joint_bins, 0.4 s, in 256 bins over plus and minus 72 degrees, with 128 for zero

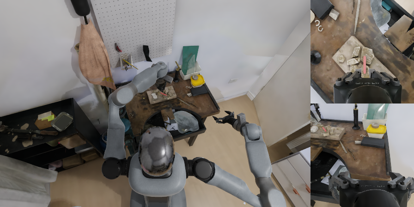R joints -138 25 104 113 62 -35 -34, 427 -443 122, 74 34 -58, 42 -91 2, 102. L joints 133 89 -80 -52 -46 11 68, 641 -40 112, 18 -11 -98, -86 46 -21, 20. Camera -193 -7 1211, 54 2 -84, 2 -100 -1

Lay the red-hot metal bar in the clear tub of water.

128 128 128 128 128 128 128 255 129 127 125 129 131 129 129 49
